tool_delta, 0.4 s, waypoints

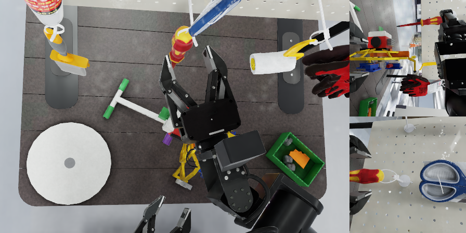R 118 511 148, -28 6 96, 96 -4 29, 57. L 130 686 -92, 47 9 88, 88 0 -47, 48. Camera 856, 19 98 12, 98 -19 0

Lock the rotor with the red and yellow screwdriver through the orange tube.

R503502532500501500459 L500500500500500500501
